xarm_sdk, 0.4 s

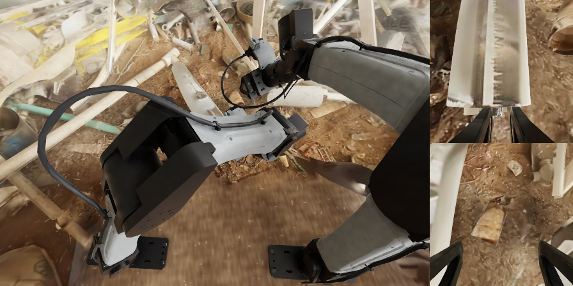R 473 -87 142, 50 38 -78, 61 -79 0, 80. L 324 -30 54, 53 40 -75, 61 -79 0, 21. Camera 54 2 544, 45 4 -89, 5 -100 -1
right.set_servo_cartesian([473.5, -87.4, 141.8, 179.7, -39.1, 37.5])
right.set_gripper_position(692)
left.set_servo_cartesian([324.5, -30.4, 54.0, 179.7, -41.7, 37.9])
left.set_gripper_position(184)

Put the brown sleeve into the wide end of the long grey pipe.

right.set_servo_cartesian([467.9, -75.9, 121.8, 180.0, -32.1, 30.7])
right.set_gripper_position(698)
left.set_servo_cartesian([280.7, -31.0, 76.4, 179.8, -41.6, 37.6])
left.set_gripper_position(177)
